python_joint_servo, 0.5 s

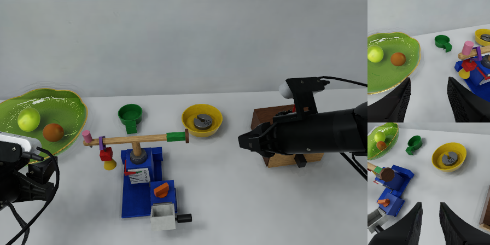R joints 16 95 -50 80 30 -73, 363 -93 122, 49 59 -64, 49 -80 -35, 22. L joints 15 77 -18 47 -35 -29, 325 272 131, 86 -24 -46, -27 -96 -1, 46. Camera 8 25 540, 69 0 -72, -3 -100 -3
right.servo_j([0.282, 1.650, -0.867, 1.401, 0.515, -1.273])
right.gripper.move(0.022)
left.servo_j([0.266, 1.342, -0.309, 0.819, -0.613, -0.508])
left.gripper.move(0.046)

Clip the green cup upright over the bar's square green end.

right.servo_j([0.282, 1.650, -0.867, 1.401, 0.515, -1.275])
right.gripper.move(0.024)
left.servo_j([-0.046, 1.394, -0.746, 0.386, 0.090, -0.416])
left.gripper.move(0.062)
